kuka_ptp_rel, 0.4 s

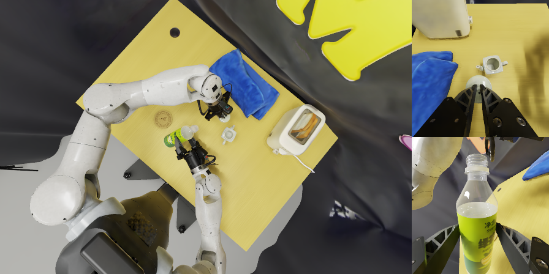R joints -92 -63 50 -112 63 22 12, 311 129 142, 35 93 -8, 60 -29 -75, 63. L joints 12 -60 -7 -67 -24 30 -66, 514 45 131, 0 -46 -89, -100 0 0, 7. Camera 351 11 905, 4 4 -100, 66 -75 0

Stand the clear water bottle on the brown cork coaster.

R: PTP_REL {A1 2.85, A2 -1.12, A3 -4.13, A4 0.60, A5 -7.73, A6 -2.43, A7 0.09}
R: GRIP(51.7)
L: PTP_REL {A1 0.51, A2 -0.60, A3 -0.01, A4 -1.24, A5 -0.01, A6 0.96, A7 0.88}
L: GRIP(0.0)
